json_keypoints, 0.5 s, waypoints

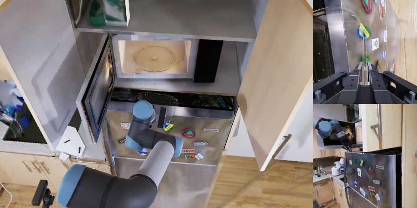R 509 2 210, 46 -8 -88, -87 15 -47, 8. Camera -326 -48 1336, 64 2 -77, 3 -100 0
{"arm": {"points": [452.9, 11.7, 316.1, 521.0, -0.5, 217.1, 496.3, 3.6, 203.6]}}

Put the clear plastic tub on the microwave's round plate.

{"arm": {"points": [464.7, 0.0, 466.4, 537.9, 1.0, 370.7, 520.8, 0.5, 359.8]}}
